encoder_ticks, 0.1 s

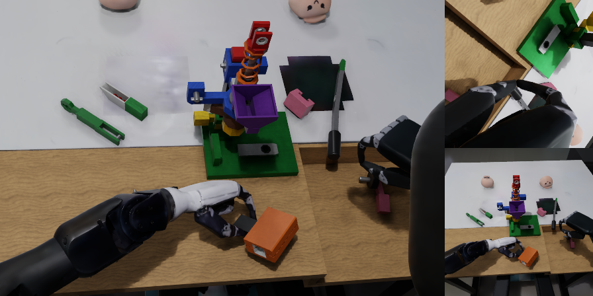R joints -22 -41 16 -28 -35 1 33, 415 -161 156, 35 37 -86, 61 60 51, 0, tips -3 102 165, -3 123 178, -16 93 120, -33 96 122, -55 97 120. L joints -39 40 -55 -11 -11 12 -18, 349 19 61, -49 -61 -62, 78 -63 1, 27, tips 0 110 158, 0 161 168, 8 104 106, 27 105 107, 46 109 110. Camera 3 195 849, 53 -16 -83, -9 -99 13
1800,1586,2236,1729,1655,2064,2427,0,-3,102,165,-3,123,178,-16,93,120,-33,96,122,-55,97,120,1609,2504,1422,1927,1920,2180,1845,27,0,110,158,0,161,168,8,104,106,27,105,107,46,109,110

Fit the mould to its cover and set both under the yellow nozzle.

1796,1584,2231,1726,1663,2062,2425,0,-3,102,165,-3,123,178,-16,93,120,-33,96,122,-55,97,120,1649,2510,1459,1900,1843,2248,1872,0,0,110,158,0,160,168,8,104,106,27,105,107,46,109,110
